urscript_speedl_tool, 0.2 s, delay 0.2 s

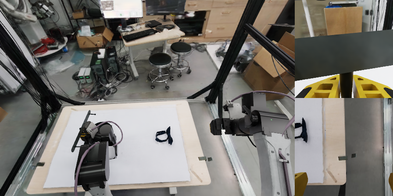R 320 564 329, -2 89 46, 100 2 1, 94. L -382 712 398, -96 2 26, 26 4 96, 11. Camera 894, -2 74 67, 100 3 0

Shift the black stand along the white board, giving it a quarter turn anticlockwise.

speedl(in_tool([0.000, 0.000, 0.000, 0.00, 0.00, 0.00]), a=5) # right
rq_move(0) # right
speedl(in_tool([-0.029, 0.000, 0.004, 0.01, -0.01, 0.03]), a=5) # left
rq_move(255) # left
